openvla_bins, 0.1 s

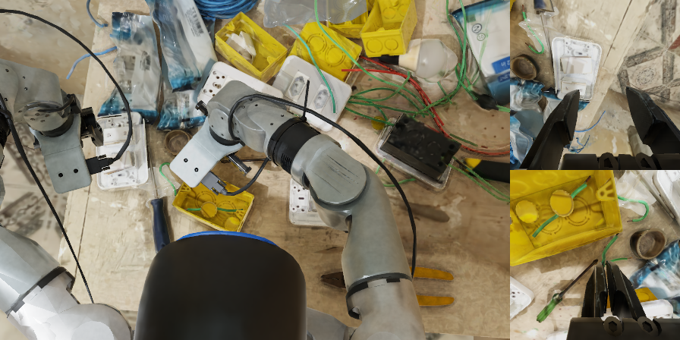R -60 -22 888, -20 33 92, -74 -66 7, 3. L -256 -33 838, 0 31 95, -96 27 -9, 50. Camera 883, 0 -30 -95

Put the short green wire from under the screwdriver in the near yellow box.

128 128 125 128 128 128 0 128 128 128 128 128 128 155
